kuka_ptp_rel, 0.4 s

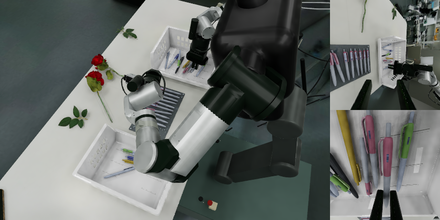R joints -11 -63 35 -102 -54 51 42, 203 -306 51, 3 17 -98, -98 19 0, 10. L joints -42 54 -49 -113 76 33 42, 307 8 234, 17 -80 -58, -2 -59 81, 44. Camera 38 609 1007, 19 -52 -84, -94 -35 0

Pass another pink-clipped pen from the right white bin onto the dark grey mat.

R: PTP_REL {A1 -1.83, A2 1.60, A3 -0.42, A4 -0.07, A5 -3.85, A6 1.06, A7 -9.00}
R: GRIP(0.0)
L: PTP_REL {A1 0.00, A2 -0.02, A3 0.03, A4 0.00, A5 0.02, A6 -0.01, A7 0.05}
L: GRIP(45.9)
